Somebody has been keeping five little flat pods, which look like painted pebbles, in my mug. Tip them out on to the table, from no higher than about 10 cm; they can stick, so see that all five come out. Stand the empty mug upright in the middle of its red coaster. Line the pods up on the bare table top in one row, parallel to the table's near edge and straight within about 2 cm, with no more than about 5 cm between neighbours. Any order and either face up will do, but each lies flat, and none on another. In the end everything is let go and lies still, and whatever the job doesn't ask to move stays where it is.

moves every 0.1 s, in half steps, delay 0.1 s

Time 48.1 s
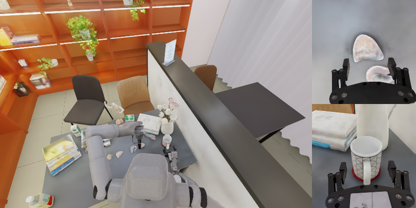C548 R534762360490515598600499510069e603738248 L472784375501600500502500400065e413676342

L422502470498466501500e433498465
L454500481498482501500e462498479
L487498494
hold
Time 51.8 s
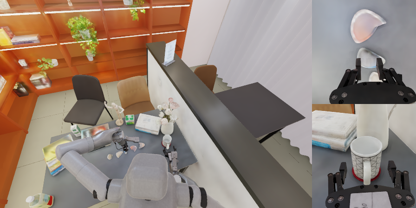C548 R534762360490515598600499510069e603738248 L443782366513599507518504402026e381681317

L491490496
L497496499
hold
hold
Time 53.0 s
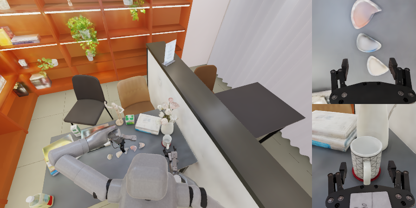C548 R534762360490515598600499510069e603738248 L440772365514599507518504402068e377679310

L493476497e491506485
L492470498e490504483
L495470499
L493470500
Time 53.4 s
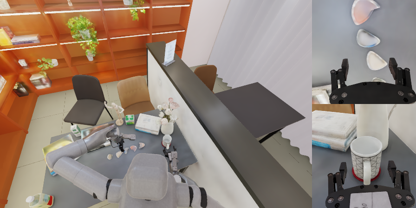C548 R534762360490515598600499510069e603738248 L438768364513599507518504402068e376679308

L493470500
L495482499
L498492501
hold
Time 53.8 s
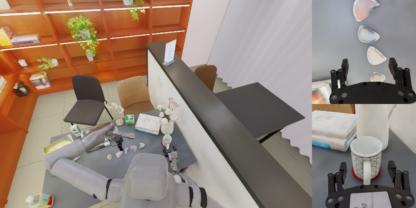C548 R534762360490515598600499510069e603738248 L437763364514599507518505402068e375678305

hold
hold
hold
hold
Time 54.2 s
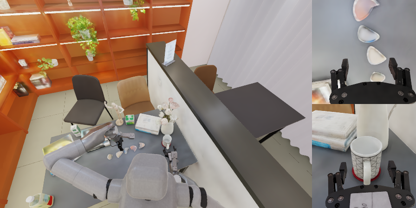C548 R534762360490515598600499510069e603738248 L437763364514599507518504402068e375678305

hold
hold
hold
hold
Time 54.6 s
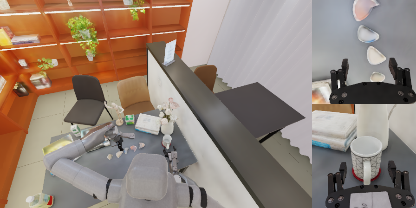C548 R534762360490515598600499510069e603738248 L437763364514599507518504402068e375678305

hold
hold
hold
hold
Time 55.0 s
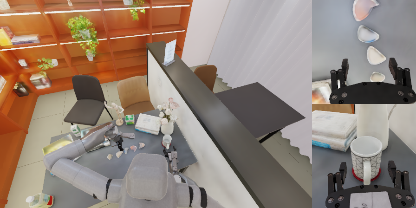C548 R534762360490515598600499510069e603738248 L437763364514599507518504402068e375678305

done
